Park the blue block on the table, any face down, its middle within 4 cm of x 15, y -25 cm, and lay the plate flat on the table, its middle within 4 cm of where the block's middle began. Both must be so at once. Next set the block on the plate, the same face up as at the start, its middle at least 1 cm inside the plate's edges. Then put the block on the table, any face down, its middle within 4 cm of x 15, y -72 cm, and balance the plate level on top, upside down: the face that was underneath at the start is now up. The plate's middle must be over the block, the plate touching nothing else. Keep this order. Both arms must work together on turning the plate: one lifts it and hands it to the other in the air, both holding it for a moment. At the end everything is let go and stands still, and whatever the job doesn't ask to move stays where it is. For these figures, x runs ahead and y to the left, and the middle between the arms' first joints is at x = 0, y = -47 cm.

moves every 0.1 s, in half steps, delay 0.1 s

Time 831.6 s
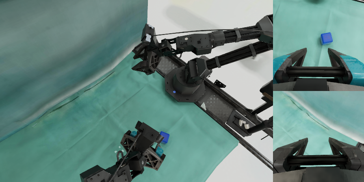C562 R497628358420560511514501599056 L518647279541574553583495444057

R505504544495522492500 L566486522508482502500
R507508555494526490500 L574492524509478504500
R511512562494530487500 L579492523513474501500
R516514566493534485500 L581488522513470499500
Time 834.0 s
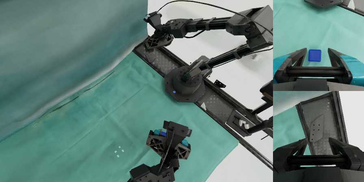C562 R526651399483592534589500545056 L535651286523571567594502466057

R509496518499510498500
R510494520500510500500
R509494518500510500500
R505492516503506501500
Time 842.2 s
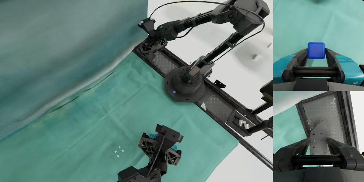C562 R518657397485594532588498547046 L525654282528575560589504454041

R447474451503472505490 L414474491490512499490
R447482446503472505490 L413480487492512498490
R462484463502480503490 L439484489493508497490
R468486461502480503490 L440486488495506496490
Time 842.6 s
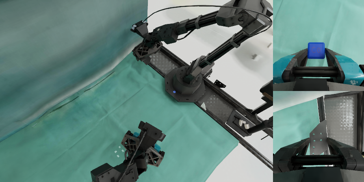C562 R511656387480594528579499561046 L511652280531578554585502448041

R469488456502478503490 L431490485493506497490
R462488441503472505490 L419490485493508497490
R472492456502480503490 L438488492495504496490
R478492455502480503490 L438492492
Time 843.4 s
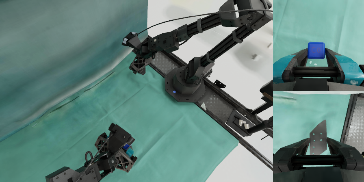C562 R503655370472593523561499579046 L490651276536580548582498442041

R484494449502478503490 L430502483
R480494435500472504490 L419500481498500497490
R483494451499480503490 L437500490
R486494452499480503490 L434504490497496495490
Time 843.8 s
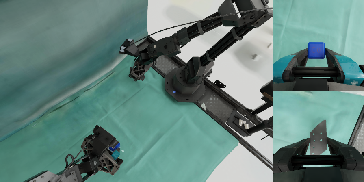C562 R501655359468593518547499588046 L477651274537580547581497442041

R486494445499478503490 L426504485500494496490
R485496431501472502490 L415506483500494496490
R487496449501480502490 L436506489
R487494449500480504490 L438506488501494497490
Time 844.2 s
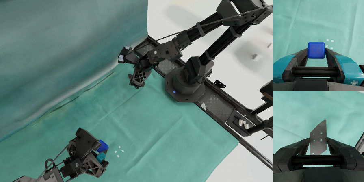C562 R500656351467593514536499593046 L467651272538579548582496443041

R487494442500478504490 L428510484501492497490
R487494428499472503490 L415510483501490497490
R487492446499480503490 L436510489501492497490
R487490446499480506490 L436510486501490497490
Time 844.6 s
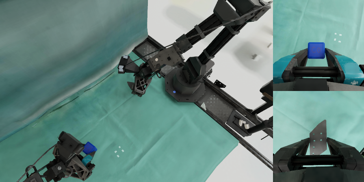C562 R500657339466594509521498598046 L454650270537577552584495446041

R489492438499478506490 L427512483502490499490
R490492421499472506490 L414514481502488499490
R488490441498480504490 L433514488500490500490
R493490441499480503490 L435514487500488500490
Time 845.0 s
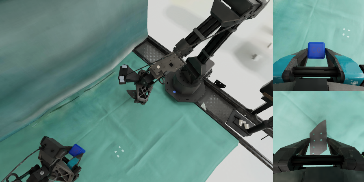C562 R501657330465593505510499600046 L444650268536575555586496450041

R496492434498478504490 L427514483500486500490
R502492418499472503490 L414516481503482501490
R497492440499480506490 L435516484500486500490
R503490441499480506490 L435516484501486502490
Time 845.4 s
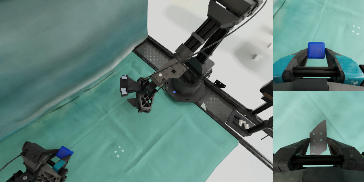C562 R503658318465594499494499600046 L431650266531573561591497458041

R507490434498478504490 L429516481502484503490
R514492418498472504490 L413518480502478503490
R508492438498480504490 L435518484499484503490
R512490438498480504490 L454526487499488503490
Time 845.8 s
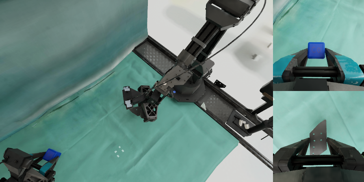C562 R506659308465593495480498598046 L419650265524571566594499467041

R519490433498478504490 L461536484499490503490
R528490418496472505490 L457544485498486501490
R518490439496478505490 L468538487496488500490
R522490441495480503490 L482542487493492500490
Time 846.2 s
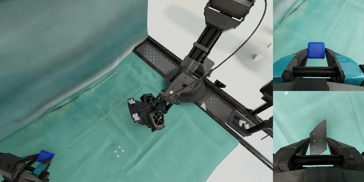C562 R512659298466593489466498594046 L413653264520569569596501471041

R528490437497478502490 L491548489493496500490
R540490425497472502490 L492554488493496500490
R527490442497480502490 L492544488493496500490
R530492447497482502490 L492540488494496502490
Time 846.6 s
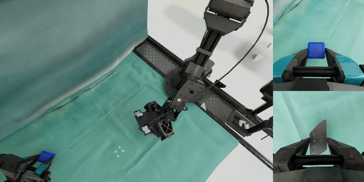C562 R519660289468594485454498589046 L413657264520569569596501472041

R539494442495480503490 L492540488494498502490
R551496432496474505490 L494544487494498502490
R537494446496480505490 L495538484491498501490
R520506464495488503490 L495538484491498501490
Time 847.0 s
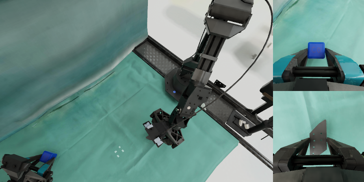C562 R527661281469593481443498582046 L413660264520569570596501472041

R509520473495492503490 L495538484491498501490
R503530479497494502490 L494532487494498502490
R503538486 L493526485493498500490
R498532494 L495522484493498500490
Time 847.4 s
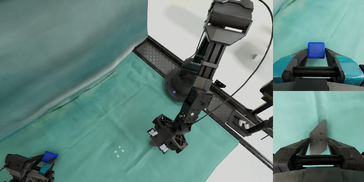C562 R528667278469593479441499581046 L413662264520569570596501471041

R498524497 L492522484491496501490
R498512497 L492522484491496501516
L492522484492498503516
R496496498 L494516487494498502512
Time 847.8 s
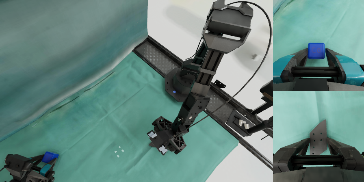C562 R528670278469593479440499580046 L413664263520570568596500472054

R497496499 L497510492
L500506496
L501504497
R497496499
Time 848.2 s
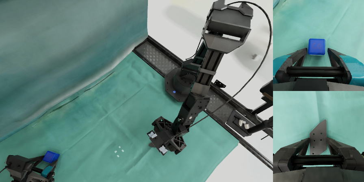C562 R528670278469593479440499580046 L412665262518572567596500473055

hold
hold
R497496499 L502480499
L502464499
L504456502
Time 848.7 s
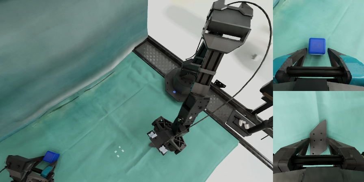C562 R528670278469593479440498580046 L412664261518573566596500473055

L503458505
L504462510
L505464511
L505468511
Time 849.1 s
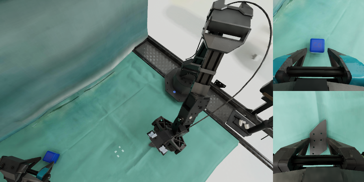C562 R528670278469593479440499580046 L411659261518573566596501473055

L504470514
L506470513
L506468513
L505474511
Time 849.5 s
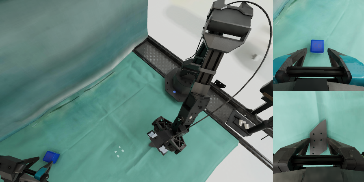C562 R528670278469593478440499580046 L411656261518573566596501473055

L506478513
L506484513
L506486513
L506486513
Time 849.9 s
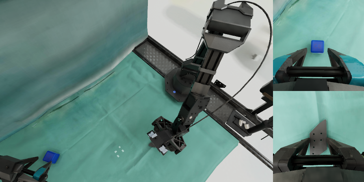C562 R528670278469593478440499580046 L411655261518573566596500473055

L506486513
L504488510
L503492505
L499496503
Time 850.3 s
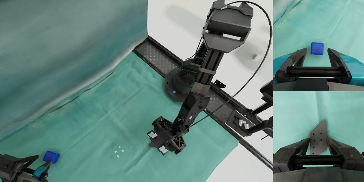C562 R528670278469593478440499580046 L412653262518572567596500473055

hold
hold
hold
hold
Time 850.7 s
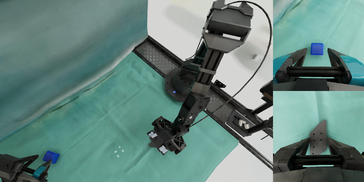C562 R528670278469593478440499580046 L412653262519572567596501473055

R501500502500500500514
R500500500500500500511
R500500500500500500509
hold
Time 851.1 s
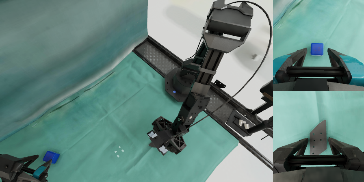C562 R528670278469593478440499580055 L412653262519572567596501473055

hold
hold
R499470506
R498442515503498501500
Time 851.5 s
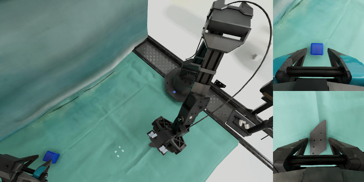C562 R528669278469593478440499580056 L412653262519572567596501473055

R496434517
R489450535507500496500
R482462554511500495500
R481472560511500495500
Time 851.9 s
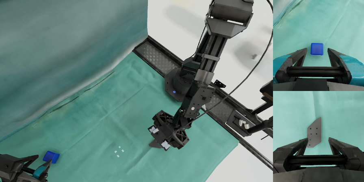C562 R527659284471594481437496577056 L412653262519572567596501473055

R483480570510500494500
R485486576511500491500
R485490574511502491500
R485490576509504487500 L503520505501502502500
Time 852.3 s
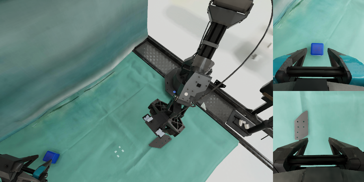C562 R524655296475596487436493576056 L412653262519572567596501473055

R488490574507506486500 L504538507501504502500
R486490571506508487500 L504546507
R491496546504506491500 L502536499
R495498537502506492500 L501532497
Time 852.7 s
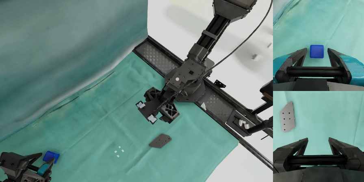C562 R521653307480598490437495577056 L413658265519571568596501471055

R495498534500506493500 L500532496497502499500
R495498537500508493500 L500532496
R494500532500506493500 L498528494
R497502525500504493500 L499524491
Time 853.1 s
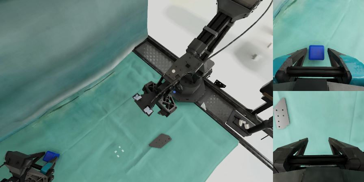C562 R520651313483598490438498579056 L413662266520570568596501471055

R499502520501504494500 L500520493
R499502517501504494500 L499520491497502502500
R499502517501504494500 L499520491
R497502518501504494500 L500518493
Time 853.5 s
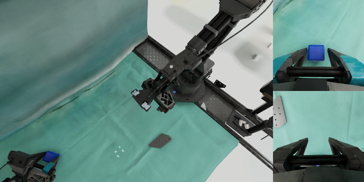C562 R520651315484598490439499580056 L413664266520571568596500471055

R498502515501504494500 L500514493
R498504508 L500510493
R499504503 L500508493
L500506493
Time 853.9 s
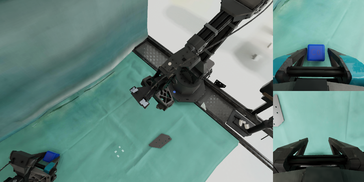C562 R520651318486598490441500581056 L413666266520571567596500471055

L500506493
L500506493
L499506491
L498504494
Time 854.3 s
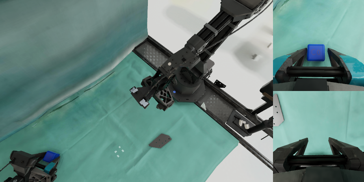C562 R520651318487599490441500581056 L413666266520571567595501470055

L500502496
hold
hold
hold
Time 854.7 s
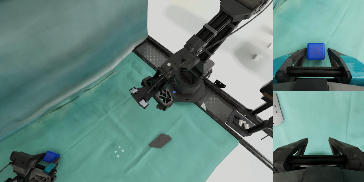C562 R520651318487599491441500581056 L413666265520571567595501470055

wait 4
L500498500499502498473
L500498500500502500473
L498500501500500500483
L498500501502498499488
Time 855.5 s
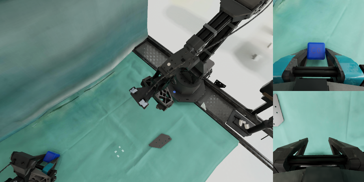C562 R520651318487599490441500581056 L413666265521572566595501469041

L498498501502500499488
L500498500500500500488
L506456501498502497490
L514428500495504492490
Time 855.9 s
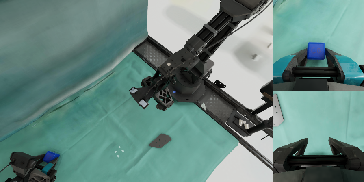C562 R520651318487599490441500581056 L414665264522572565595499469041

L507420507
L529438515503514505490
L552450519508522512490
L578458519508530509490
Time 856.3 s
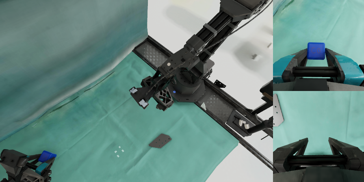C562 R520651318487599490441500581056 L417655265525573564594498466041

L591470520507530503490
L593482519504526500490
L593492519502526499490
L569494515502518499490
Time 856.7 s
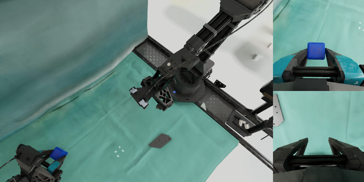C562 R520651318487599490441500581056 L431652267534572560588499452041

L571494514502518499490
L579494516502518499490
L595492515502520499490
L574492512502516499490
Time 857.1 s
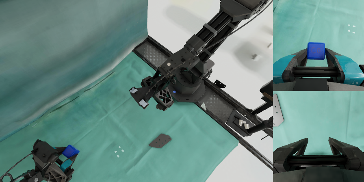C562 R520651318487599490441500581056 L443652269540572557582499443041

L572492513503514498490
L579492516503514498490
L594492513504518500490
L575492509504514500490
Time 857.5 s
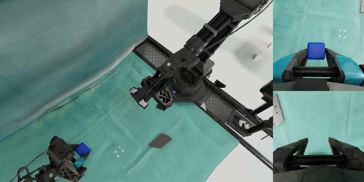C562 R520651318487599490441500581056 L455652270544572553577499437041

L574492512503512498490
L581492515503512498490
L595490515504514500490
L575490509504512500490
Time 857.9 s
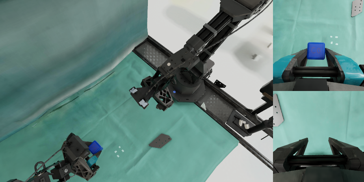C562 R520651318487599490441500581056 L465653272547572551574500433041

L575490509503510498490
L581488512504510500490
L596488512504512500490
L576488508503510498490
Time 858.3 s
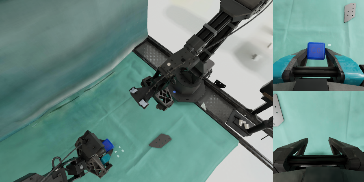C562 R520651318487599490441500581056 L478653274549572549570501428041

L578486507503508498490
L583484511503508498490
L596484510503510498490
L577484505502508496490
